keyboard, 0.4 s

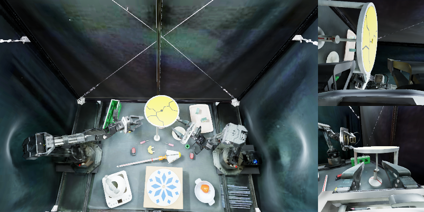R 114 1065 382, -83 -25 50, 52 0 86, 56. L -95 991 379, 85 23 48, 19 -97 12, 56. Camera 1250, 1 90 43, 100 -1 0

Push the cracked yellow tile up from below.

R> f1 x1 L> r1 w1
